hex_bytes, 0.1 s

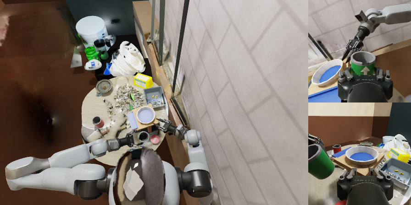R 17 1098 402, -77 39 51, 55 -1 83, 37. L -64 1079 288, 85 39 34, 22 33 -92, 71. Camera 1281, 0 89 45, 100 -1 0

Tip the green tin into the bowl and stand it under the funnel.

800800800800800800A4889A7517D17F37E98ECB40
